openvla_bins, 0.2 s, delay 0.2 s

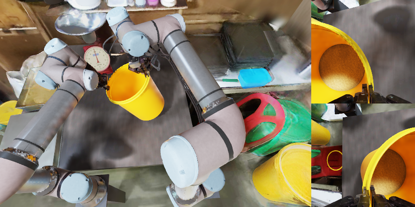R -45 -144 801, 28 50 82, -96 21 20, 5. L -262 -85 872, 45 45 77, -89 29 35, 4. Camera 1800, -1 -54 -84

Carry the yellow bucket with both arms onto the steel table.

118 137 142 127 114 137 0 114 130 130 127 114 137 0
